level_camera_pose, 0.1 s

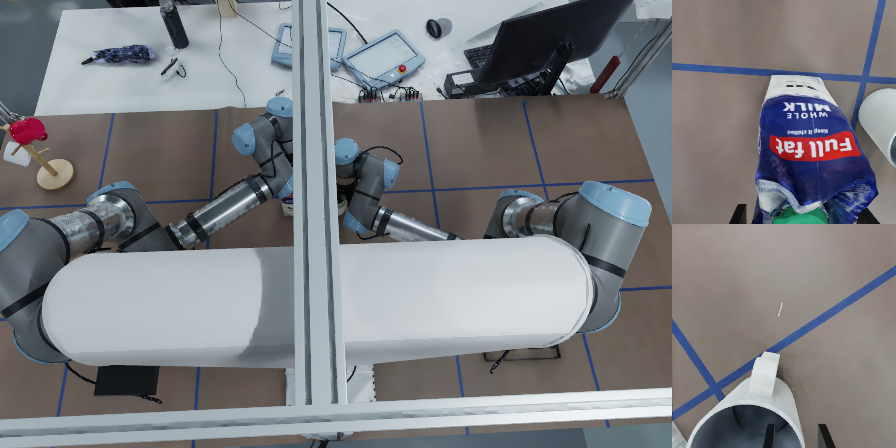R 24 1428 744, 0 100 0, 86 0 -51, 39. L -144 1340 726, 3 93 -37, 99 1 11, 87. Camera 1507, 0 91 42, 100 0 0
R506857436500600500586500449039 L464835432503593463599501511087

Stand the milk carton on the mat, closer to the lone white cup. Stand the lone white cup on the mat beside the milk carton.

R506854436500600500586500449039 L464832433503593463599501511088
